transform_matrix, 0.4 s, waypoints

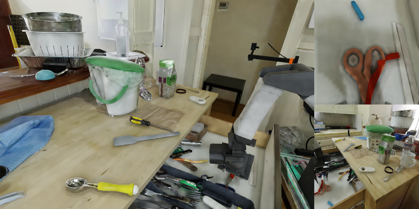R 292 -86 -177, -18 -64 -74, -96 27 0, 63. Camera 473 536 412, 22 -87 -44, -96 -27 4
matrix: -0.204 -0.962 -0.183 0.292 -0.715 0.274 -0.643 -0.086 0.668 0.000 -0.744 -0.177; gripper: 0.063

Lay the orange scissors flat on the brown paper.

matrix: -0.214 -0.959 -0.185 0.289 -0.708 0.282 -0.648 -0.092 0.673 -0.008 -0.739 -0.181; gripper: 0.064
